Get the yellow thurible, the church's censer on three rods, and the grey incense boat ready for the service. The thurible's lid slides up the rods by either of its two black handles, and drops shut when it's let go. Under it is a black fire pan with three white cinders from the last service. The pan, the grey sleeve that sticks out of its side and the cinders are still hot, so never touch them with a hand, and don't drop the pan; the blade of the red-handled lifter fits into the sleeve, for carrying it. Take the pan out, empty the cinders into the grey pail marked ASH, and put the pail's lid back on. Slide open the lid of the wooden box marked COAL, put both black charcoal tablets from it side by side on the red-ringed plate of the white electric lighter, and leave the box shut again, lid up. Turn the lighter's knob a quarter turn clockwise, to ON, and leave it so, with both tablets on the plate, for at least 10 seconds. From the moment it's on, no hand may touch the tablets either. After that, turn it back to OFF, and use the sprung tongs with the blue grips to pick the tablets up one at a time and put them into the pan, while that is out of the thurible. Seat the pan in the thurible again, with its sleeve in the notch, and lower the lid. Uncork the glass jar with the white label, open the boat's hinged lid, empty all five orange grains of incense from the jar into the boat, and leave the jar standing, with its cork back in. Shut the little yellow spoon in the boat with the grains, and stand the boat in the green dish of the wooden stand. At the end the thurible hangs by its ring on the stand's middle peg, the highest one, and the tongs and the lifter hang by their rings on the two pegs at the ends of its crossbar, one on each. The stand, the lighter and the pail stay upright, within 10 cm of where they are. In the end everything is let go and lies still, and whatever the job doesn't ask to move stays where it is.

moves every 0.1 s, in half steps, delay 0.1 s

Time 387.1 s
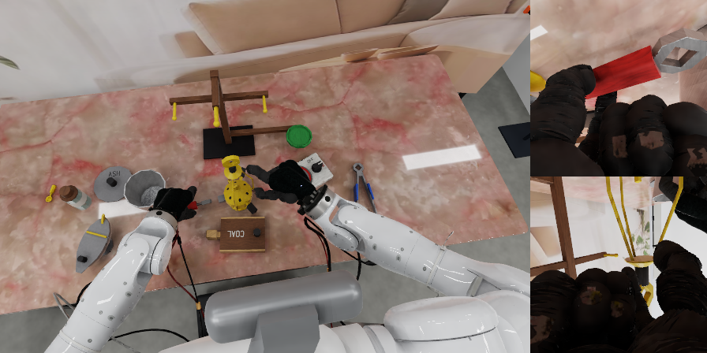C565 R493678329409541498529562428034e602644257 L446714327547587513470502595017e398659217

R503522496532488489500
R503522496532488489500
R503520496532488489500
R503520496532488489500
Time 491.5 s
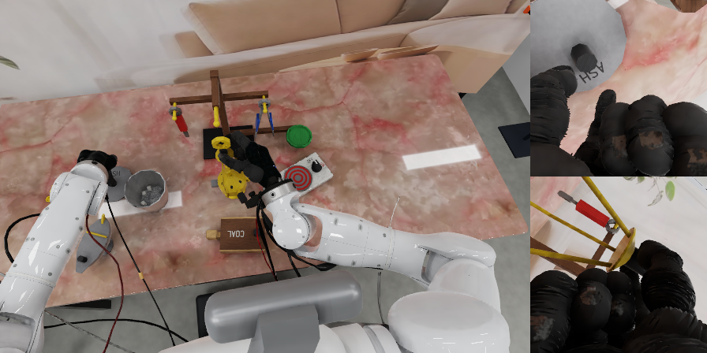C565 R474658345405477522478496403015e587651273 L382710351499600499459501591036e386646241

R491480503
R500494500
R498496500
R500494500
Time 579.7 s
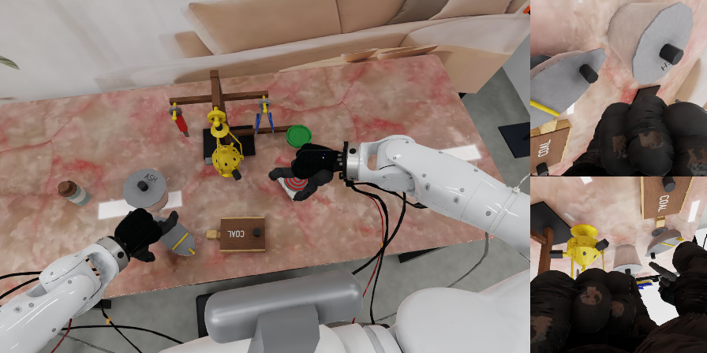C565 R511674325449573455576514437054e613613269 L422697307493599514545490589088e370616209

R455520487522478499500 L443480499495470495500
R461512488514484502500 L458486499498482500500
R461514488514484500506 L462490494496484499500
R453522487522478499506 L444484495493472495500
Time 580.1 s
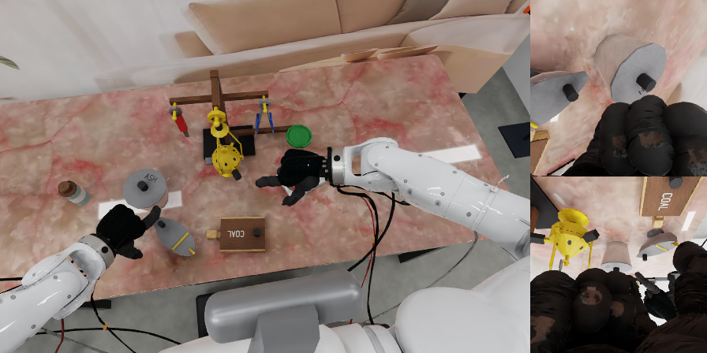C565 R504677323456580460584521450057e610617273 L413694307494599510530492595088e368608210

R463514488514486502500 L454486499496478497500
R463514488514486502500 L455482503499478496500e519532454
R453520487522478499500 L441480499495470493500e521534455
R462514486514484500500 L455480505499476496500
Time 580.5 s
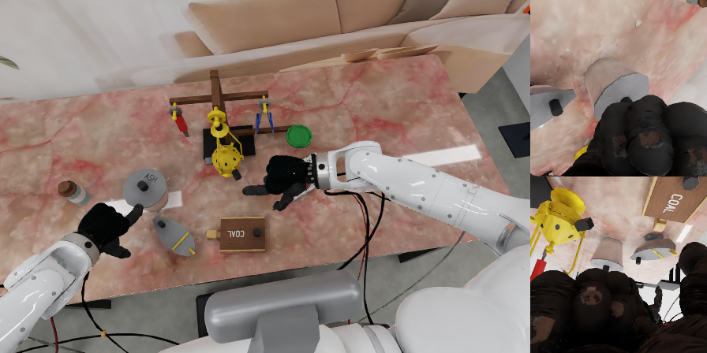C565 R496681321461586466590527466060e607621278 L402690306496600504511496599088e372613201

R461512488514484500506 L455480505498478498500
R453518489522478499506 L441480501495470495500
R461510488514484502500e478526513 L453482505498478498500
R461512488516484500500e476528512 L457484505498480498500
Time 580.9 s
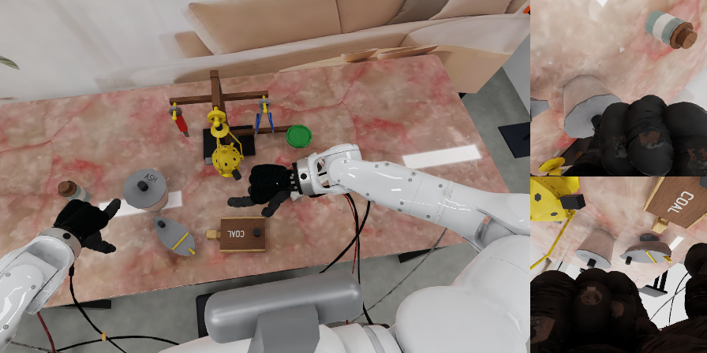C565 R488683319465589472593531480065e601626282 L393687307498600502495498600088e374616197

R451520488524478500500 L451484501497476495500
R438520480524474502506 L463486504500484498500
R438520482526474502506 L485494504500494500500
R438520482526472500505 L496498501
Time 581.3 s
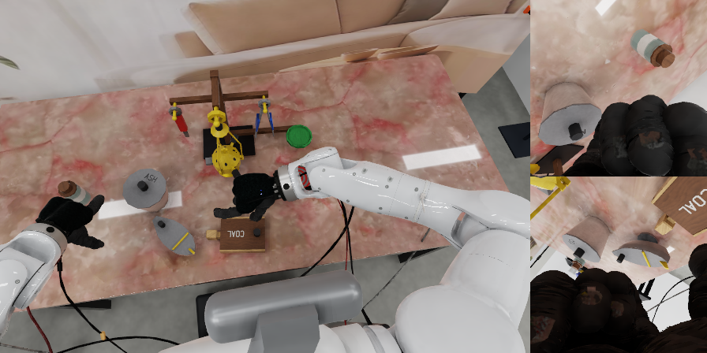C565 R476688316470594486595532506071e593631287 L387685307500600499485501599088e375617196

R438520482526472500500 L496498501
R438520482526474500500
R440520483526474500500
R440520481526472500506
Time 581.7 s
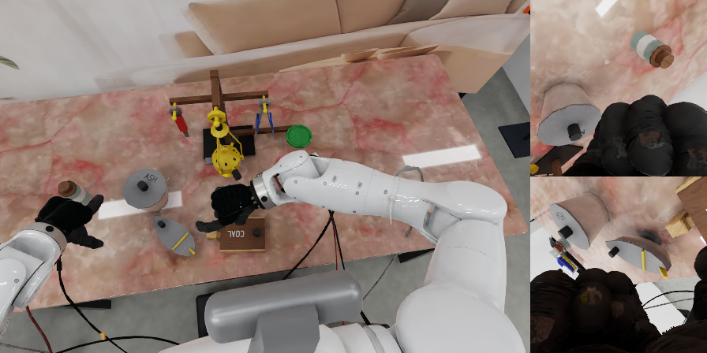C565 R466692313472596498592528527072e584634293 L387685307500600499485501599088e374617196

R440520483526472500506
R438520482526474500506
R438522482526474500500
R440522481526472500500
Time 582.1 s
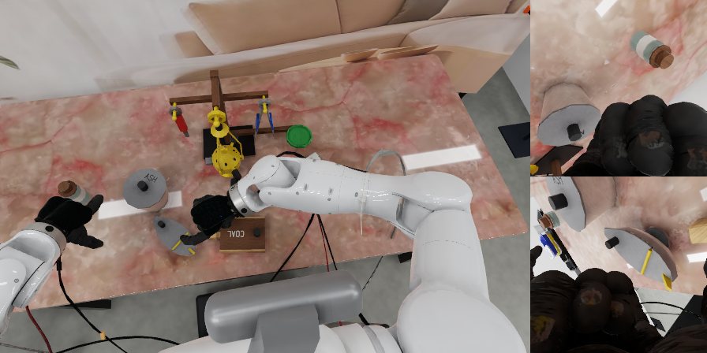C565 R454697310471595511585520550080e573636298 L387685307500600499484501599088e374617196

R442520483526472500500
R463512490516484500500
R469510491512488500505
R469514491516484499505
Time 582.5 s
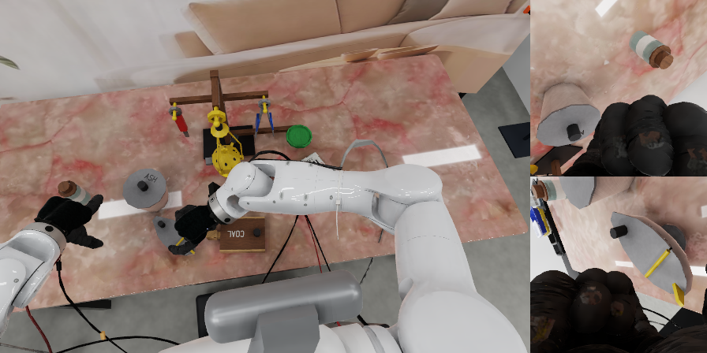C565 R446700308469593521577512563083e563636301 L387685307500600499484501599088e374617196

R465512489516484500500
R475508492510490500500
R483508493508492499500
R483506495508492499500
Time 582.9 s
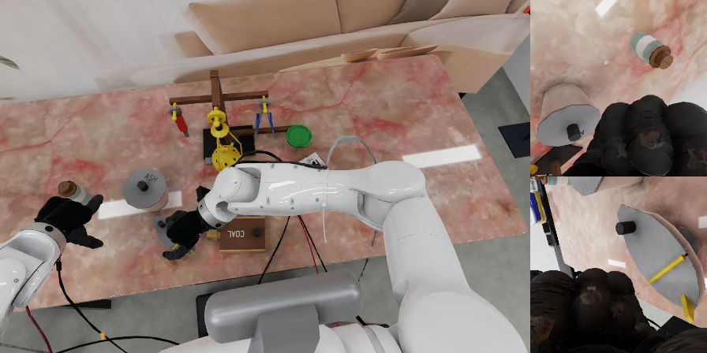C565 R440702306467591526571506570085e557635303 L387685307500600499484501599088e374617196

R484506496508492499500
R484506496508492499500
R486506496506494499500
R486506496506494501500
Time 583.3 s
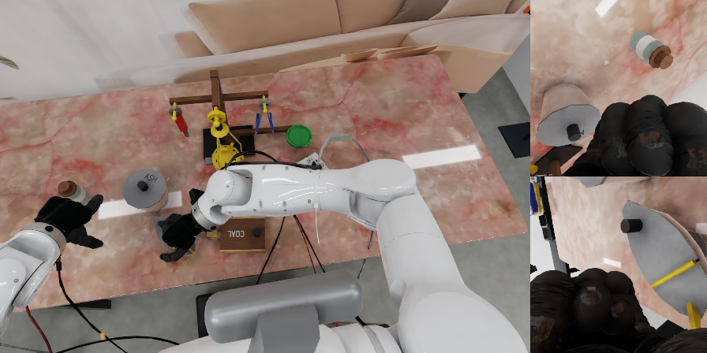C565 R437703305466589529567502574085e553635303 L387685307500600499484501599088e375617196

R488504496506494501500
R494504499
hold
hold
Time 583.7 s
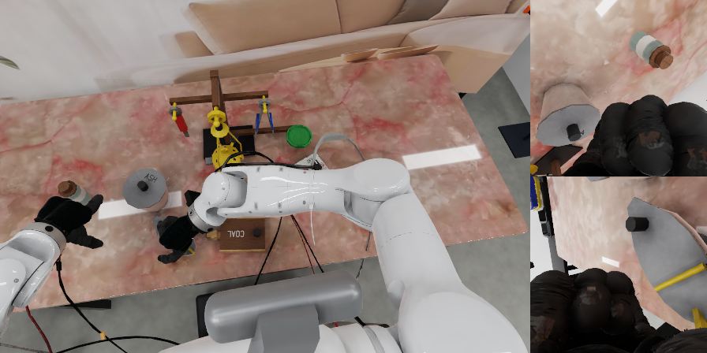C565 R436704305465588530566500575085e551635303 L387685307500600499484501599088e375617196

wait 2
R489510508500498500500
R477520519502496500500
R479528517
R486532510
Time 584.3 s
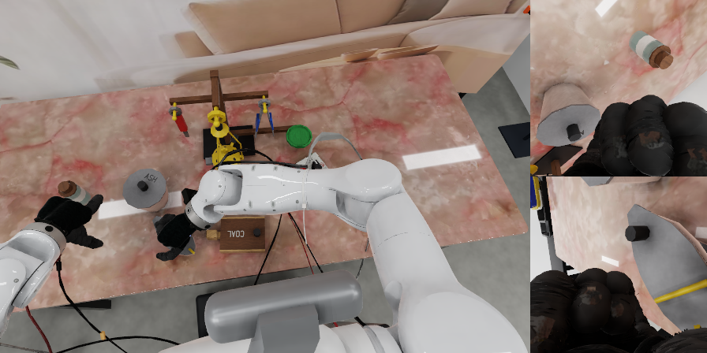C565 R432707307464588531564500577085e547635303 L387685307500600499484501599089e375617196

R496534501
R498532500
R500520498498500498460
R502510498500500498460
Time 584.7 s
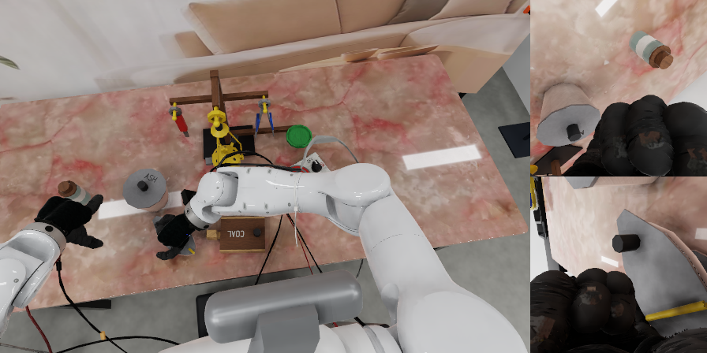C565 R431712307463588530564500577066e544637302 L387685307500600499484501599089e375617196

R506508503500502498460
R504506503500500498460
R504504501500500498460
R504504501500502498460
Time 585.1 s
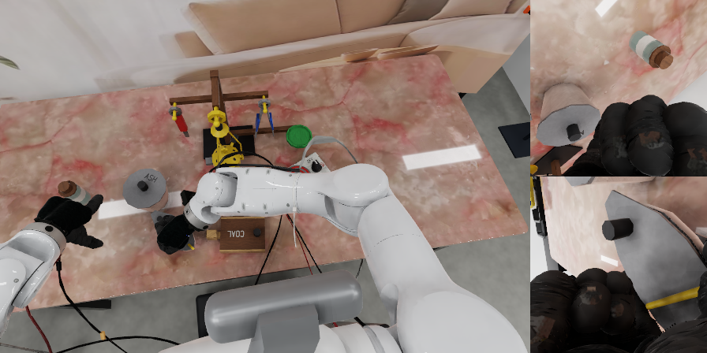C565 R431712307464588530564500577062e543637302 L387685307500600499484501599089e375617196

R504506501
R504504503
R504488503
R504472501
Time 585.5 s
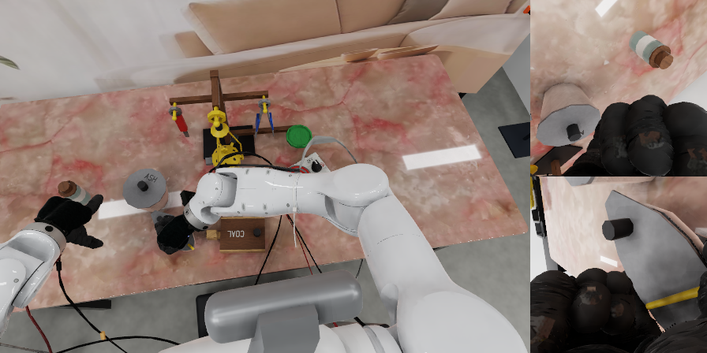C565 R432712307465589531564499577062e544636302 L387685307500600499484501599089e375617196

R500454502
R495444503
R495446505
R495452503
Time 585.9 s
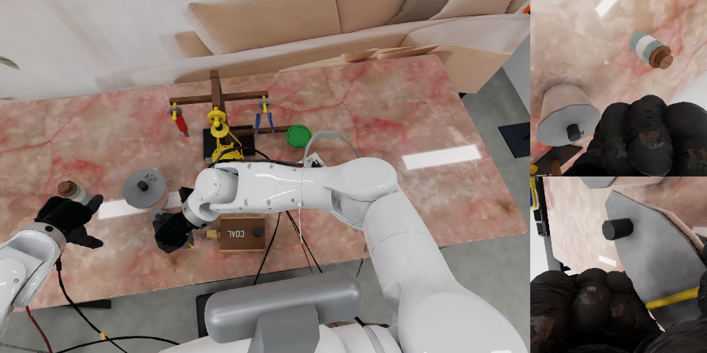C565 R432704307466589530564499577062e546634304 L387685307500600499484501599089e375617196

R497470504
R497484504
R498494502
R498494502
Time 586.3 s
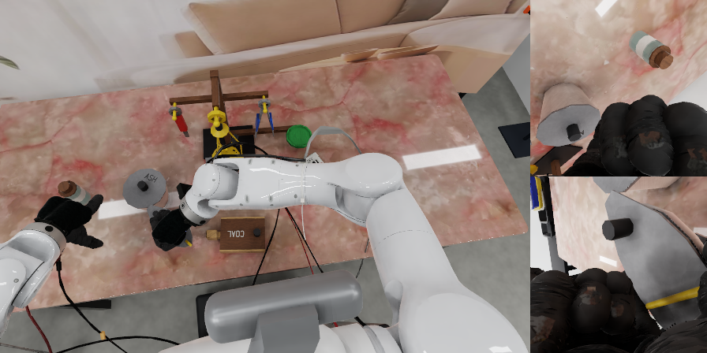C565 R432700308465589531564499577062e547632305 L387685307500600499484501599089e375617196

R498494502
R498494502
R496494501
R496494499
R498494500
R498494500
R498496502
R498496502
R498496502
R498496502
R498496502
R498496502
hold
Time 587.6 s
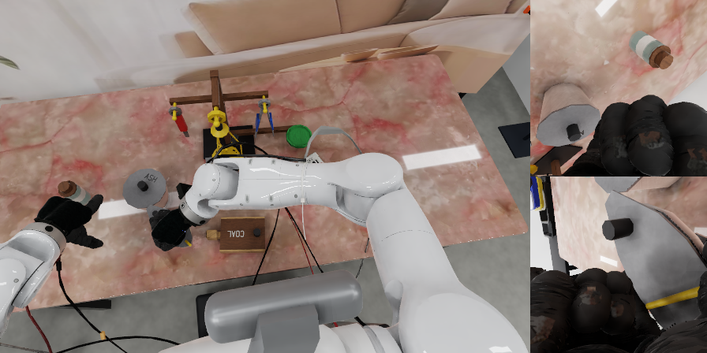C565 R432700308465588531564499577062e549632305 L387685307500600499484501599089e375617196

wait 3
R525490498500504500490
R552480494498508500490
R568474492498512500490
R570474495498514500490
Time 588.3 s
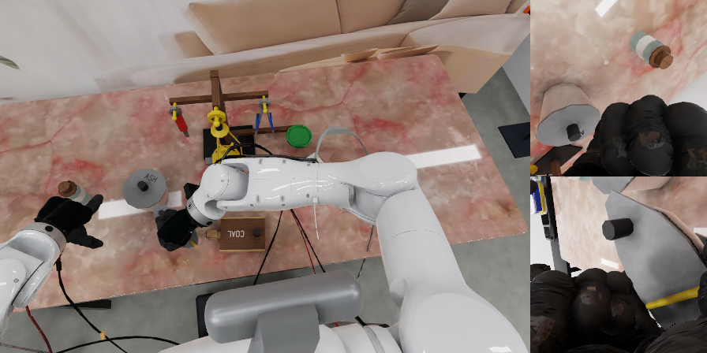C565 R440696307467589532569499573062e557631305 L387685307500600499484501599089e375617196

R560478493498510502490
R561482497498510500490
R568482503496512499490
R560484503496512499490
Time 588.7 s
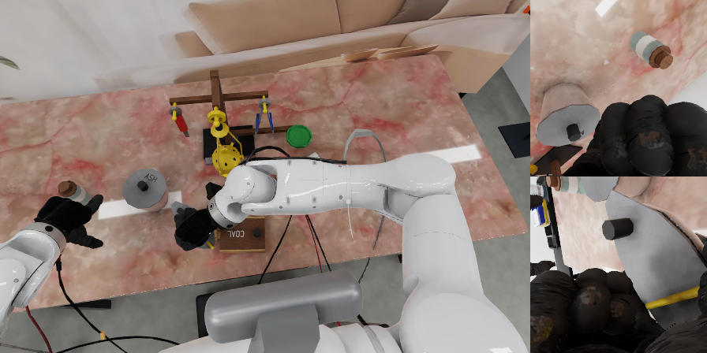C565 R454691307470589533575501566062e573629302 L387685307500600499484501599089e375617196

R561486510498512500490
R567486514498512500490
R562488518498512500490
R559490523498512500490
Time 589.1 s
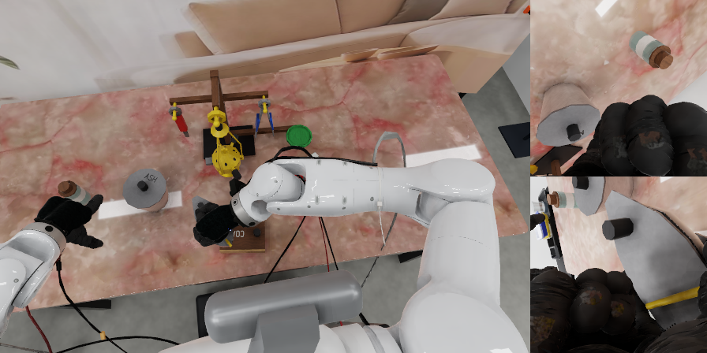C565 R465689309473590534580501561062e583626298 L387685307500600499484501599089e375617196

R562492528498514500490
R556494529498512500490
R554496533498512500490
R557498539498512500490
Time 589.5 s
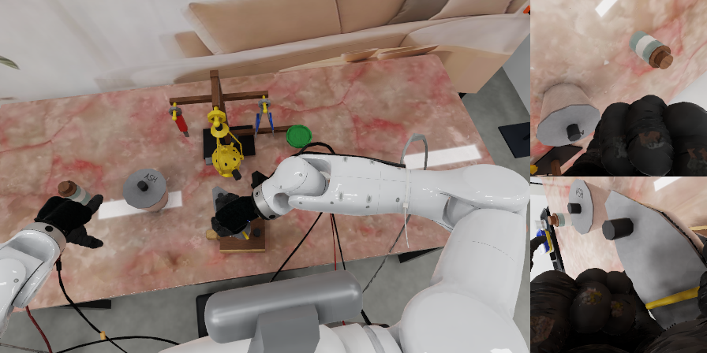C565 R477687316476591535585502553062e593623293 L387685307500600499484501599089e375617196

R553498539498510498490
R552500542498512498490
R553500549498512500490
R548502546500510500490
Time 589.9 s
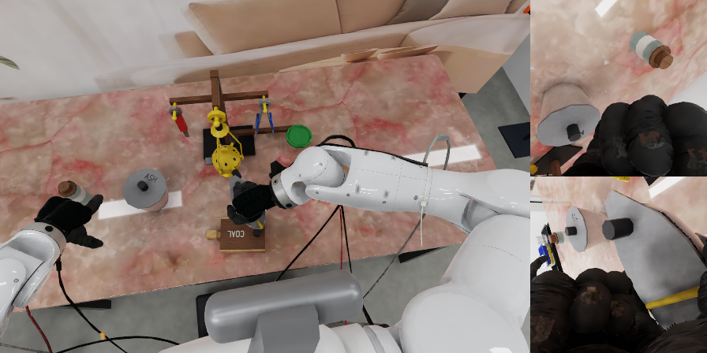C565 R486687323479591535588503547062e597620290 L387685307500600499484501599089e375617196

R545502548500510500490
R549500552498512500490
R545500551498512498490
R542500553500510498490
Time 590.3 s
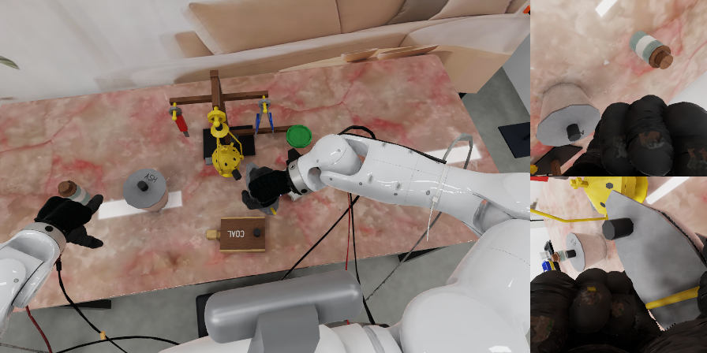C565 R495687332482592536592502540062e600618288 L387685307500600499484501599089e375617196

R542500555500510500490e505502493
R540500553500510500490e503504494
R538502553498508500490
R539504559498508500490
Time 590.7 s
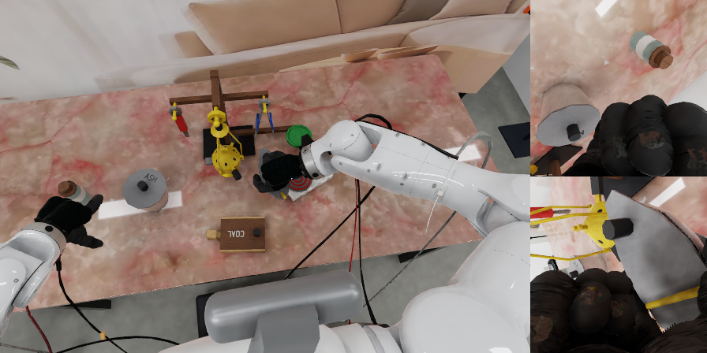C565 R503687342484592536594503535062e601618287 L387685307500600499484501599089e375617196

R534500558500510500490
R530500557500508500490
R529500561498508500490
R527500559500508498490
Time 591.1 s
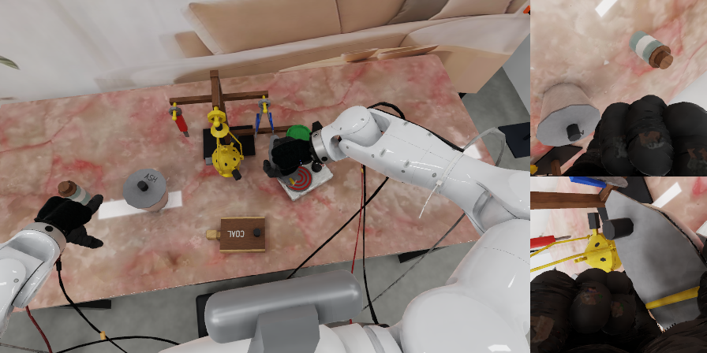C565 R510687356487592536596503529062e599618289 L387685307500600499484501599089e375617196

R527498559500508498490
R529500563498506500490
R527500561500506500490
R527498561500508500490
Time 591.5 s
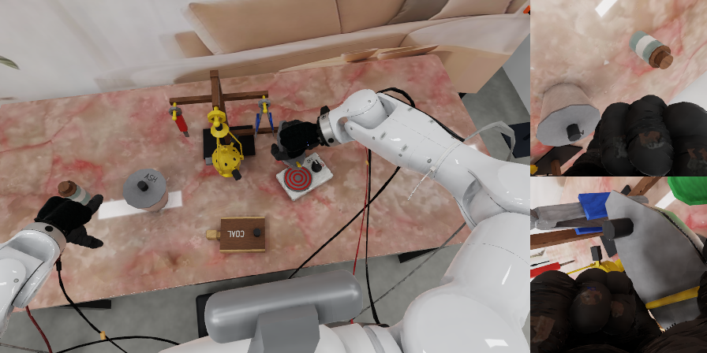C565 R515687366488593536597503525062e595618293 L387685307500600499484501599089e375617196

R529500563498508500490
R527498561500508500490
R525502561500508498490
R527504563500508498490
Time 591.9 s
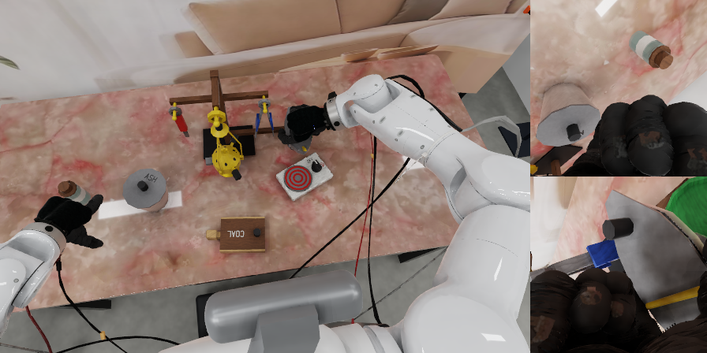C565 R521687380491593535598503519062e589618297 L387685307500600499484501599089e375617196

R521504546
R511522522
R505540509
R504546501
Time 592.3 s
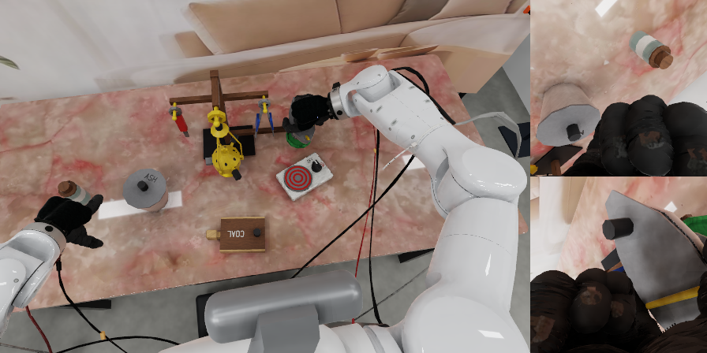C565 R523691385491593536598503517062e584620300 L387685307500600499484501599089e375617196

R503540496
R501522496
R501510494
R503504496498500500530
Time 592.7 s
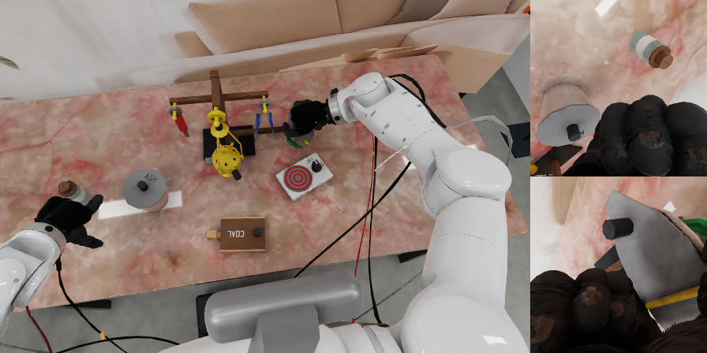C565 R522695385491593536598503517062e582622301 L387685307500600499484501599089e375617196

R505506497498500500530
R502504498498500500523
R500504498
R502504498
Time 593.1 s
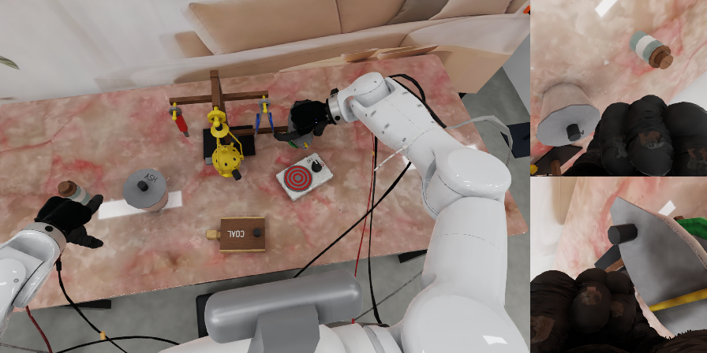C565 R522695385491593536598503517088e582622301 L387685307500600499484501599089e375617196

R505504497
R503480496
R502458498
R504444503
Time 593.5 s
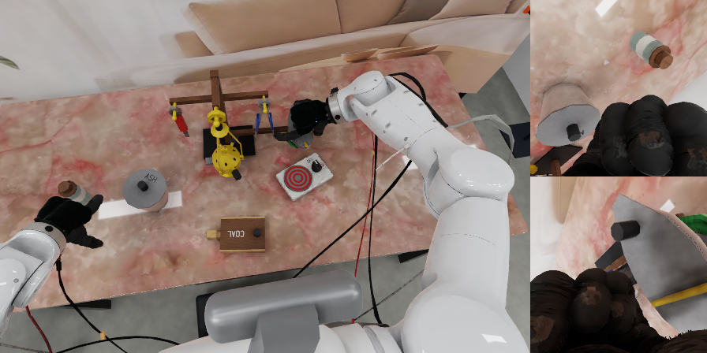C565 R522690384491593535598503517088e584620300 L387685307500600499484501599089e375617196

R506446501
R504470501
R504492501
R505504497
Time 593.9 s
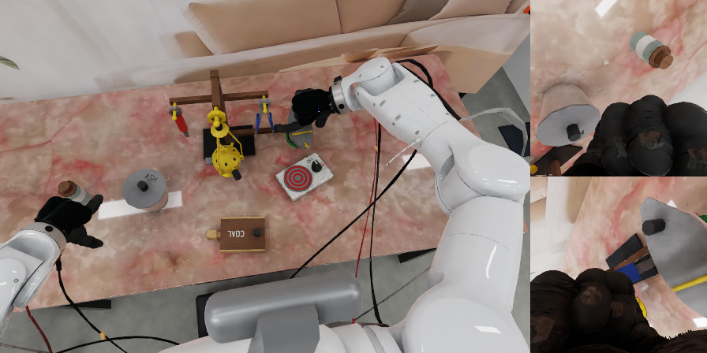C565 R522683385491593536598503517088e586617300 L387685307500600499484501599089e375617196

R505506497
R504506499
R504506499
R502506498
R503506496
R503506496
R505506497
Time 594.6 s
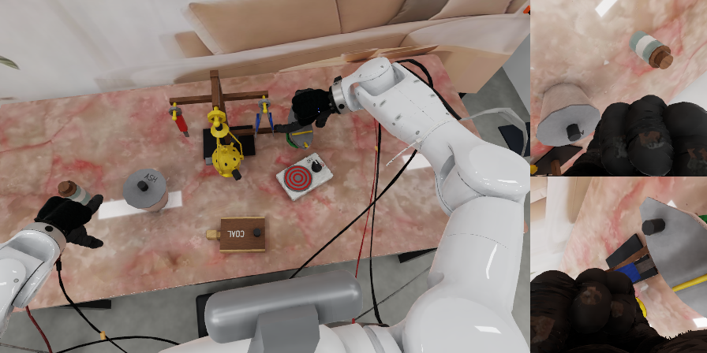C565 R522683385491593536598503517088e586617300 L387685307500600499484501599089e375617196

R504506499
R504506499
R502506498
R503506496
R503506496
R503506496
R504506499
R504506499
R505506497
R503506496
R503506496
R504506499
R504506499
R505506497
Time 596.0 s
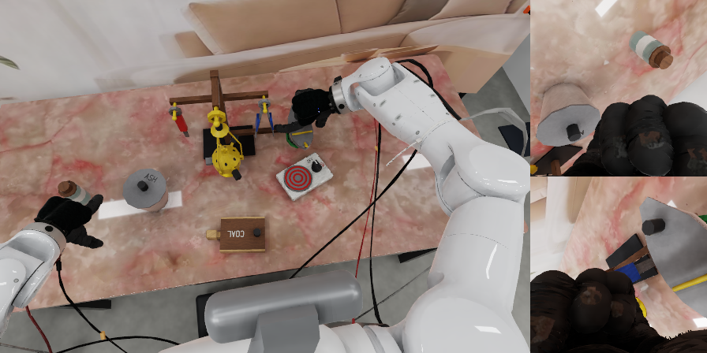C565 R523683385491593536598503517088e588617299 L387685307500600499484501599089e375617196

R503506496
R503506496
R502506498
R504506499
R519498483496514501500
R535490467493528503500
R548488455491532503500
R550490451491534503500
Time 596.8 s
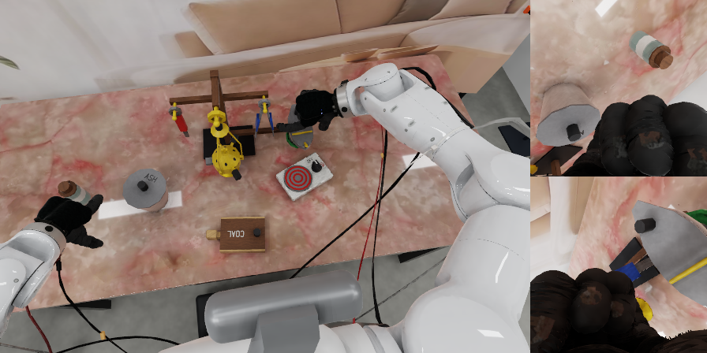C565 R527680381494594534600506500088e596616292 L387685307500600499484501599089e375617196

R548490449491534503500
R548494449490534502500
R548496451489534504500
R548498451491534505500
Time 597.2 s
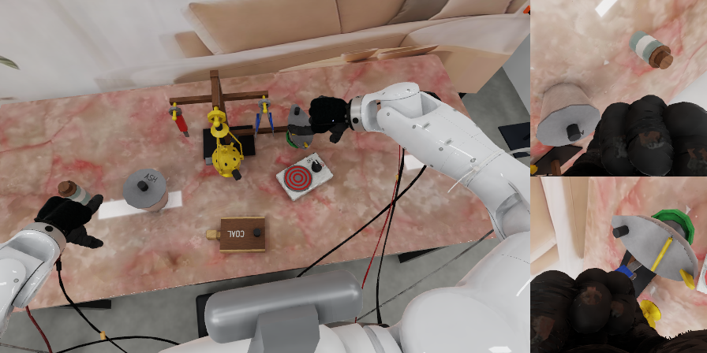C565 R536677372499596528596509473088e607613280 L387685307500600499484501599089e375617196

R550500451491534503500
R548502451490534502500
R548504451490534502500
R548504451491534503500
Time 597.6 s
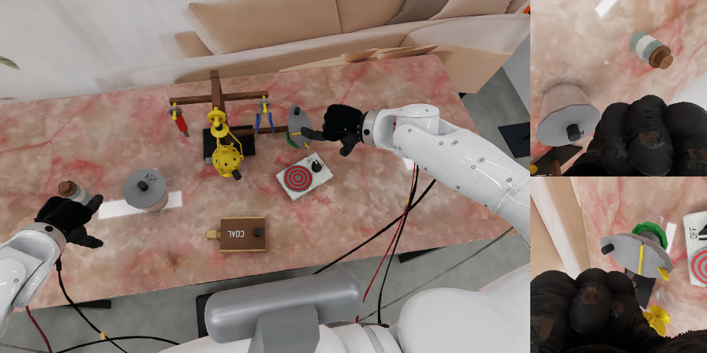C565 R545676364502597522585510449088e614609269 L387685307500600499484501599089e375617196

R546508452491534503500
R546510452490534502500
R546514450490534502500
R546516450490536502500
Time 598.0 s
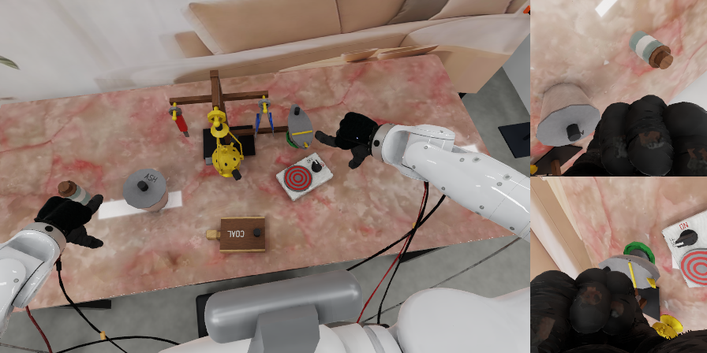C565 R554675356503599516569510428088e618603260 L387685307500600499484501599089e375617196

R546520449490536502500
R546522450490534502500
R546526450489534504500
R544526452489534504500
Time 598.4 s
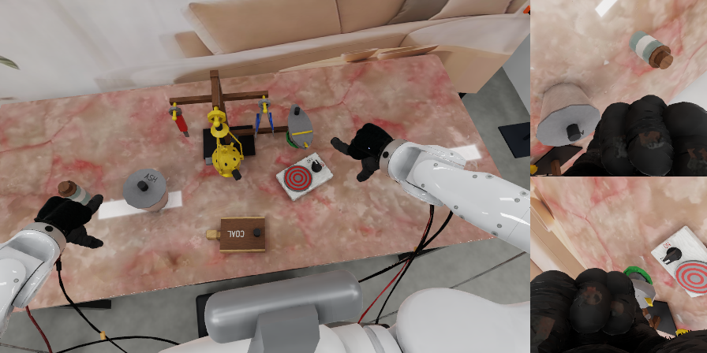C565 R563678347503600510547507412088e620598253 L387685307500600499484501599089e375617196

R528520466492520501500
R523520471494516501500
R527520470493520503500
R529524468492520501500
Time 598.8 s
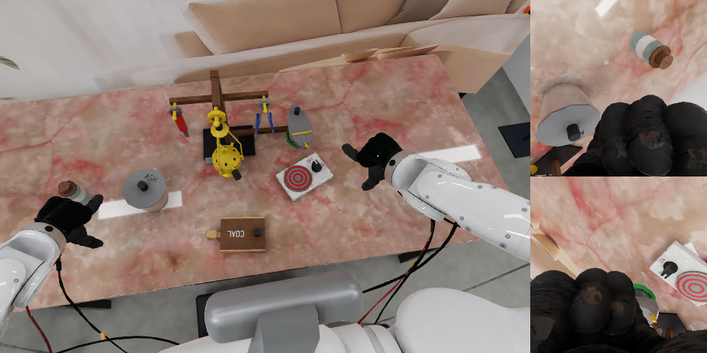C565 R568681342502600505532504405088e620596250 L387685307500600499484501599089e375617196

R519518479496514499500
R515514480496510501500
R515514480496510501500
R515514484496510499500
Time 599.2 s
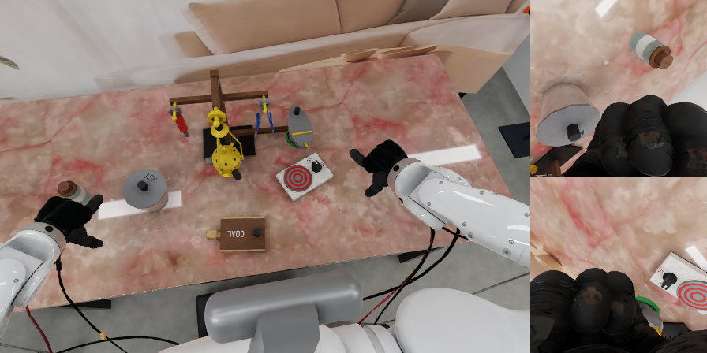C565 R572683338501600503522502403088e620594248 L387685307500600499484501599089e375617196

R513514484496508501500
R511512483496508501500
R513512484496508499500
R510512485496508499500
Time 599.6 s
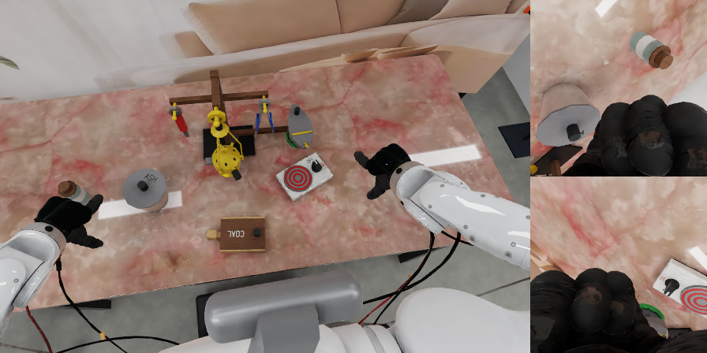C565 R573684337500600501517501402088e620594247 L387685307500600499484501599089e375617196

R508510489
R505508491
R503506492
R503506494
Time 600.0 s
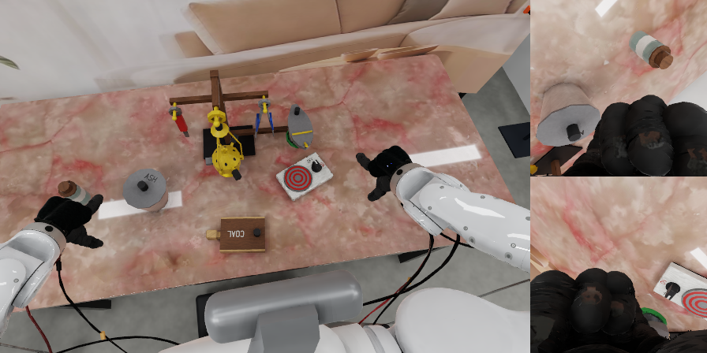C565 R574684336500600501515501401088e620594247 L387685307500600499484501599089e375617196

R503506494
R503506494
R503506494
R503506494
R503506494
R503504496
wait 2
